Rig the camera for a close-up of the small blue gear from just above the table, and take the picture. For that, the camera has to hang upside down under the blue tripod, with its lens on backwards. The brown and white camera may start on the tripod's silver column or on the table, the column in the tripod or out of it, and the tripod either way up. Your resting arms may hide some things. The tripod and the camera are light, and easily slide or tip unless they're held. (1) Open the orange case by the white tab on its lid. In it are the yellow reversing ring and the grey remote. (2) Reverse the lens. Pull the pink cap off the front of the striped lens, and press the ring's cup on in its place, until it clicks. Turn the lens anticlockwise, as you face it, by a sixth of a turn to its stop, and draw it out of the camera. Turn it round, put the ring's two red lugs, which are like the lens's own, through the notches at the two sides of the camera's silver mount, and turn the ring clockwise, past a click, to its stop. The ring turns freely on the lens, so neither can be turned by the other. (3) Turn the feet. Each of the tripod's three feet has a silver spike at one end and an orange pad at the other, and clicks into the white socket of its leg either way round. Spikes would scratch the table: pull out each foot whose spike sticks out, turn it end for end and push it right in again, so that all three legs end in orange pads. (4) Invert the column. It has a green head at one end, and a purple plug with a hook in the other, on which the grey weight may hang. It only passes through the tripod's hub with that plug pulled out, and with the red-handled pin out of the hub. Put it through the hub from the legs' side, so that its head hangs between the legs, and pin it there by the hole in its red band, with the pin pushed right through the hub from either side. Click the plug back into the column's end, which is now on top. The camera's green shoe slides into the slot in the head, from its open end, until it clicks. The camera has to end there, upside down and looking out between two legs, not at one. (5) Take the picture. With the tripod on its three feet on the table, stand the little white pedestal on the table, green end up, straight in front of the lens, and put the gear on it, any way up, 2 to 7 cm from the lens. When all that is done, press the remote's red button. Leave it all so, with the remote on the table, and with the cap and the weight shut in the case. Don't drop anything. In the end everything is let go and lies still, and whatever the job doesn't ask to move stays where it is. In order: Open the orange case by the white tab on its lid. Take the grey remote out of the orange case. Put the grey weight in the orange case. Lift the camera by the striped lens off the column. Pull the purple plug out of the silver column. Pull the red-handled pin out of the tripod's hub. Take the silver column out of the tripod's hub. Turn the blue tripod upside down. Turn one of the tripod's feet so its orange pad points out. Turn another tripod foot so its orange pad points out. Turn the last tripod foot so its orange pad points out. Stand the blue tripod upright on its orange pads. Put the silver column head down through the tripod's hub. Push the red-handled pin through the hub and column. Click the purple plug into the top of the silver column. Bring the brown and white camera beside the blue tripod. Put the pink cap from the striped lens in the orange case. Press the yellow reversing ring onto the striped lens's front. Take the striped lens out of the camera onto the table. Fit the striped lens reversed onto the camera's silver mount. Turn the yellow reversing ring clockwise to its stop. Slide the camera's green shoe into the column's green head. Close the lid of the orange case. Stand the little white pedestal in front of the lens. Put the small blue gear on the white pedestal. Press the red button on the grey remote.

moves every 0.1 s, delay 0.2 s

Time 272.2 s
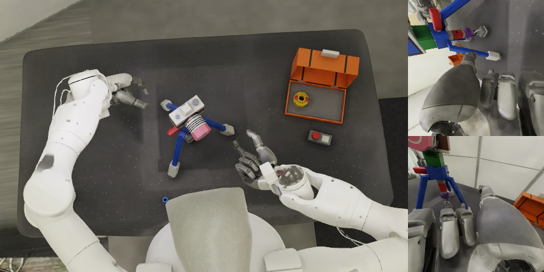C576 R528837334442486580556422527055e629795261 L456847366562570465481557580058e412779283

R488499499491501509500
R488499499492501508500
R487499499491501509500
R488499498492500509500
